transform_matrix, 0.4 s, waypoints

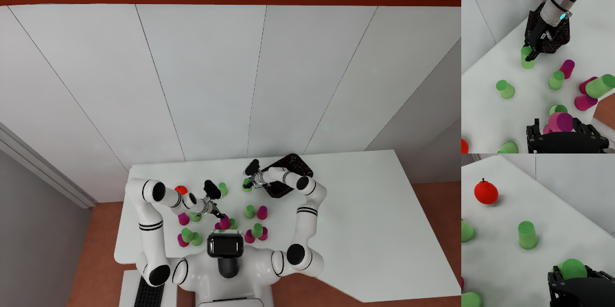R 490 -121 121, 33 38 -87, 76 -65 1, 46. L 297 42 234, 23 -33 -91, -82 -57 0, 61. Camera -153 -14 1431, 54 -2 -84, -6 -100 -2
right matrix: 0.556 0.764 0.327 0.490 0.664 -0.645 0.378 -0.121 0.500 0.007 -0.866 0.121; gripper: 0.046
left matrix: 0.525 -0.819 0.229 0.297 -0.748 -0.573 -0.334 0.042 0.405 0.004 -0.914 0.234; gripper: 0.061

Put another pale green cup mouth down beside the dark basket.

right matrix: 0.560 0.763 0.323 0.495 0.662 -0.646 0.380 -0.117 0.499 0.001 -0.867 0.103; gripper: 0.036
left matrix: 0.477 -0.853 0.210 0.273 -0.782 -0.521 -0.341 0.039 0.401 -0.002 -0.916 0.226; gripper: 0.062
